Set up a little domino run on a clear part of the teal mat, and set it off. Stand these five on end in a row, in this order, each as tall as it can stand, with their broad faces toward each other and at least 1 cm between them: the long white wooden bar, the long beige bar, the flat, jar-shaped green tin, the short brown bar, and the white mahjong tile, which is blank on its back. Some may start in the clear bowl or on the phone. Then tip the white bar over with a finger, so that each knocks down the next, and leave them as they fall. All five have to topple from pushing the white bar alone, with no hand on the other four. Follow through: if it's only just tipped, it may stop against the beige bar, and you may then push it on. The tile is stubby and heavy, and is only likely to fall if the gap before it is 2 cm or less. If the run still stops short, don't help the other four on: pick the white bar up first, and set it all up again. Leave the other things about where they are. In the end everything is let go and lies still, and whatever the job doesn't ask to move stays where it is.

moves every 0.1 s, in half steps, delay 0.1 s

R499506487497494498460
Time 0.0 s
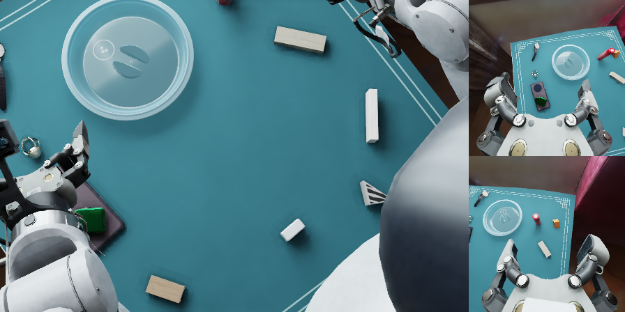C580 R532692354442555560572501570121e612687262 L437686285467557575590497543121e499683180

R497514473495488494460
R498528444489476485460
R496540418484466478460
R494550396481456471467
R494556382480448466482
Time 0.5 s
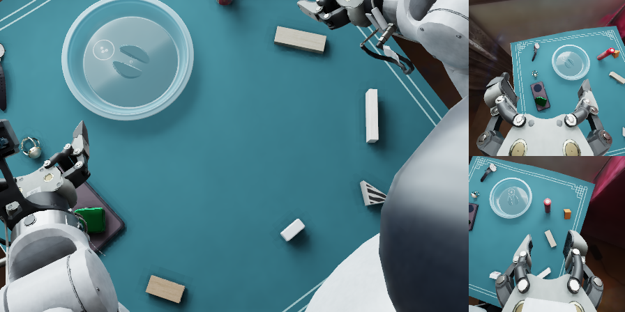C580 R531699341439568541556501583057e616686265 L437686285467557575590497543121e499683180

R495558378485446462495e540484557
R491556380488446462500e535482570
R495560378493444458500
R494560379496444458500
R500562381502442457500e494422681
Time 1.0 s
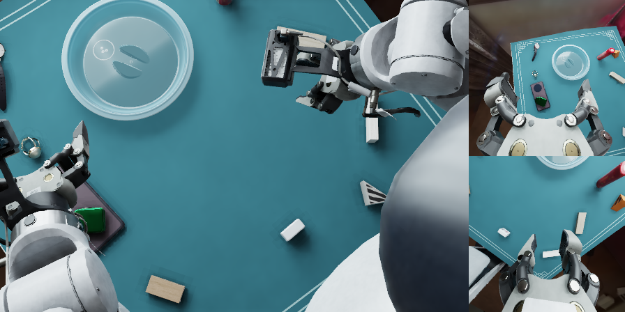C580 R528713309455589503512503599046e621681281 L437686285467557575590497543121e499683180

R506564393509442454500
R503562394515442456500
R498560390516440457500e334420619
R493562386519438460500e296424577
R488562390525438462500e273436523
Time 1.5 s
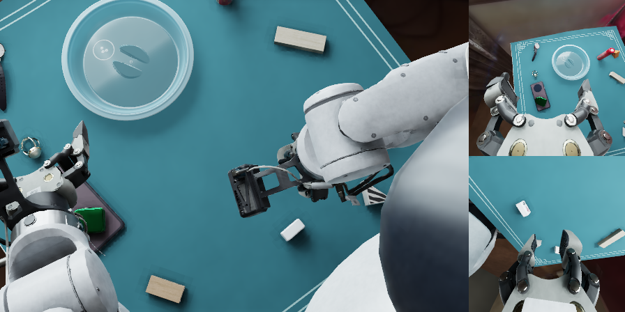C580 R528728279492599493466504594046e602665313 L437686285467557575590497543121e499683180

R485554412524450473500
R483546428519460481500
R492536453509476487500e411484463
R492522474506488495500e441480479
R492510497506496499500
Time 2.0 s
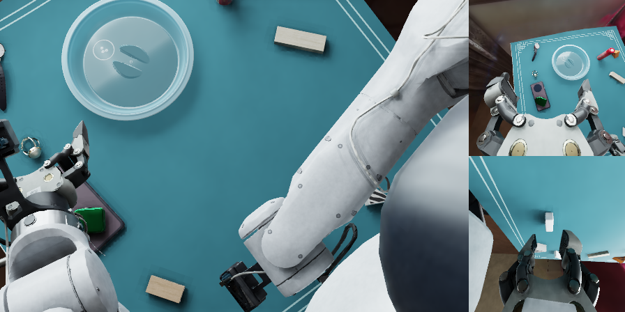C580 R526739260512599508437502578046e566658310 L437686285467557575590497543121e499683180

R497502498
hold
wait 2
R500510500
R499522502500498500500
R500538500e484492495
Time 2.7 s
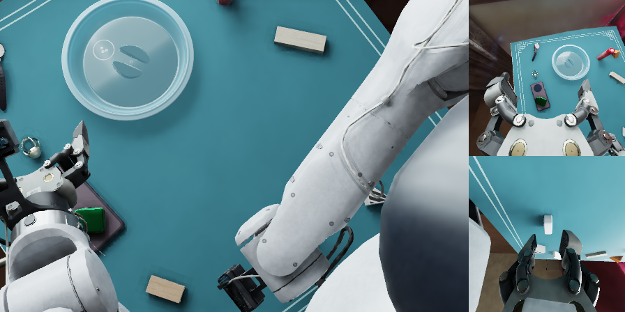C580 R525741260512599510436500577046e563656309 L437686285467557575590497543121e499683180

R501550498500496500500e477490491
R498536506
R502522504
R500510500500500500460
R501504498500500500460e490488500
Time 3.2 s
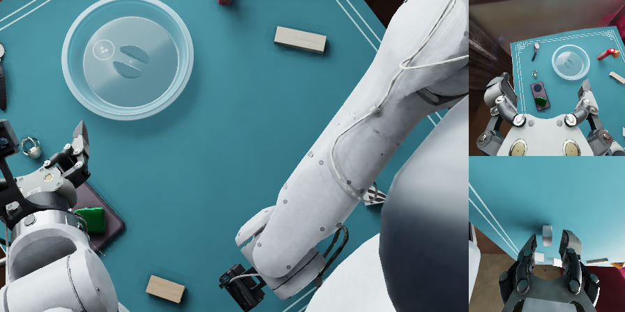C580 R525749261512599510435500576040e560656307 L437686285467557575590497543121e499683180

R500500497500498500466e489486502
R497498500500498500482
R498500499500500500482
R500500500500500500482
R500492500498500503490
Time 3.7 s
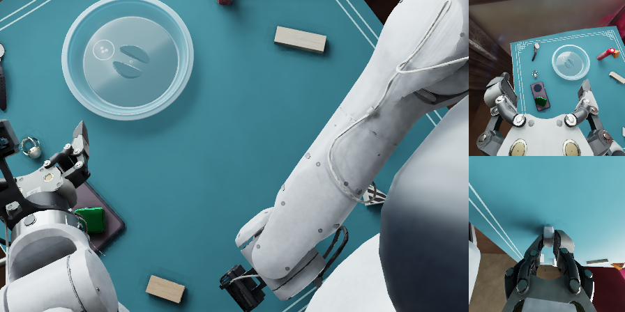C580 R525750260512599510435500576019e560654308 L437686285467557575590497543121e499683180

R500482500494500505490
R485472511485504517490
R472464522478508526490e545460560
R453468545469514539490e583464573
R437474560464518550490
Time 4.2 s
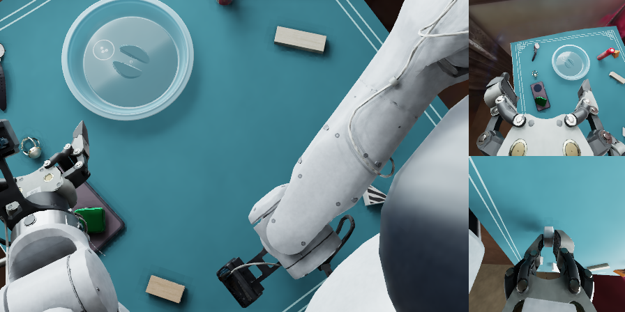C580 R521744261496600496437501577019e567651315 L437686285467557575590497543121e499683180

R430484575460524555490
R428490576459526559490
R428494579461526561490
R431498578464526560490
R428500579467524563490e558554471
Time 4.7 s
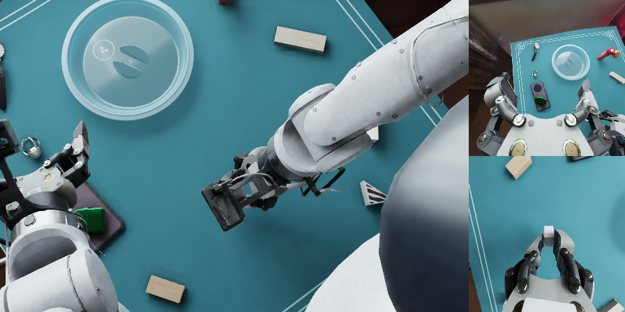C580 R500740276442575467451500587019e593651324 L437686285467557575590497543121e499683180

R428502576469524564490e527568456
R434512563473522557490
R439522547478518551490
R449530522485512538490
R461540509490510525490
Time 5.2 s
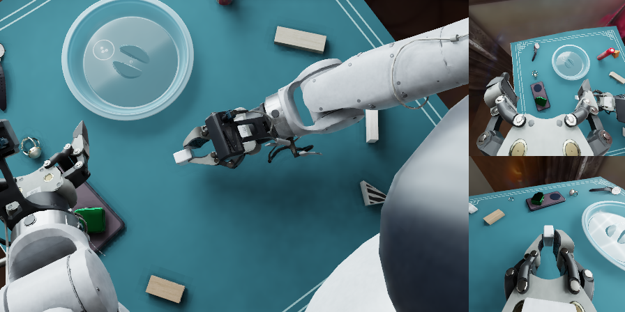C580 R482741292409525468467500594019e594666313 L437686285467557575590497543121e499683180

R475532497495504514490
R484526491498502506490
R492512494
R496504495
hold
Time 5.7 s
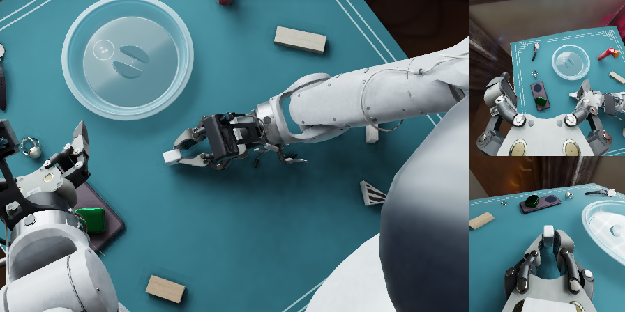C580 R477748292406515470470500595019e585673303 L437686285467557575590497543121e499683180

hold
hold
R497504498 L505506494497508498460
R495510494 L510512490492514497460
R497510493 L513526475485528497460
R497508493 L525536466479544495467
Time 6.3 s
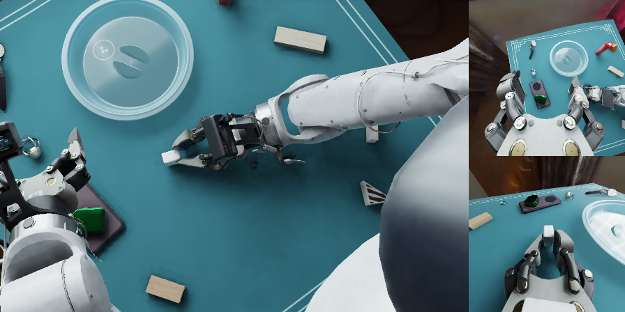C580 R477748292406515471470500595019e584673302 L440688284475561575594496534083e495682178

R500504497498500499526 L524546450470554498479
R501502498498500499526 L527552446466560500491
R509494501500500500521 L527554446465562504500e380448450
R518488506500500500505 L530554445465564507500e376436452
R540482527501504491500 L532560442463568513500
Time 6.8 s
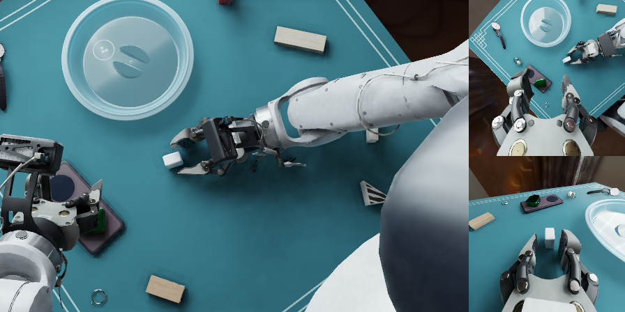C580 R477748291406515470470501595043e586673303 L449700272513580559598497482057e475675170

R559478545505508484500 L536558444465566514500
R579474575508516469514 L536556447470564518500e424444499
R592478594513522455514 L536556447472566522500e427444502
R599478612513526445509 L535558441472568524500
R602482618510528438500e593430535 L537556445476566527500
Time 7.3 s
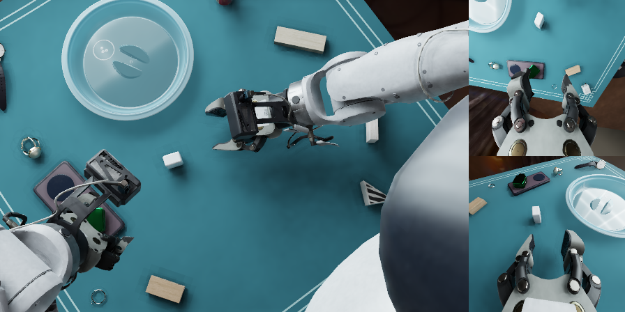C580 R495745305412544483482502598055e605661317 L458714259523595522571499430057e455662168

R599482622507530436500e570440523 L539554447480566530500
R598482621504532436500 L542554446485568531500e425422525
R595482618501528437500 L535554441487570535500e433428531
R591482616499528437500 L532554442489568536500
R572490602498524449500 L540554445494566532500
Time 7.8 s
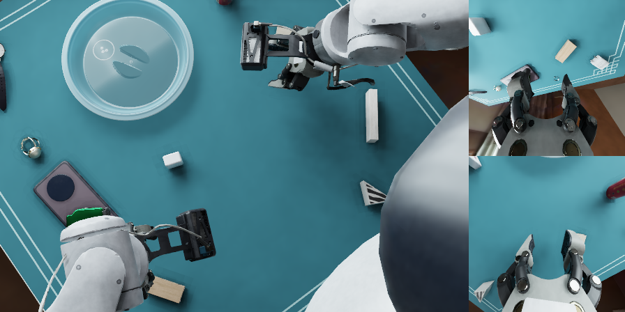C580 R523743332452588502509502600056e617648324 L467729246500600500519500402057e443650173

R555500584497520460500e471498509 L543554447499566532500e488490531
R531508550498512476500e477510501 L540552455501556526500
R512512524498506489500 L533548462501544518500
R505510504 L520536475500524510500
R502504501 L516528482498512503500e494498525
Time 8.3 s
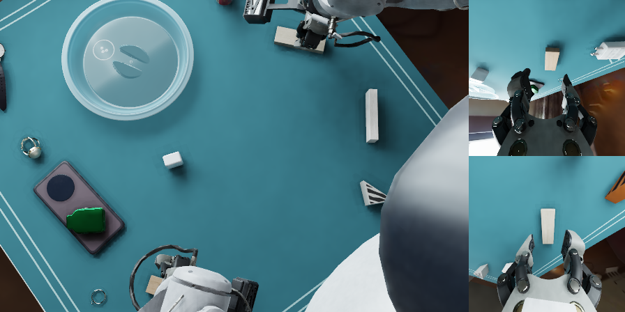C580 R533743347477597505521500598056e612646326 L475741236476597507473500404057e442649178

L505514496e491492526
L497504500
hold
hold
hold
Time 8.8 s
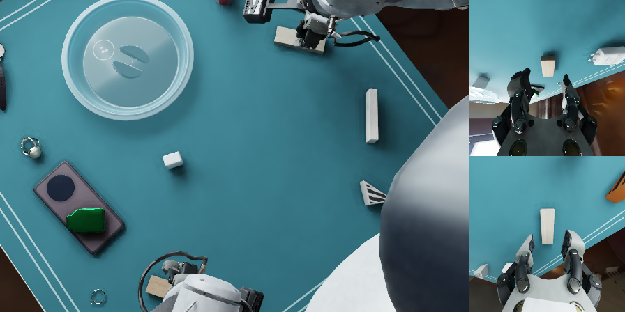C580 R533743347477597505521500598056e612646326 L476743235476597507469499405057e441649181

L500512500
L501522498
L501538496502502501500
L500548493e497502535
L501538491e493496540
L496520499
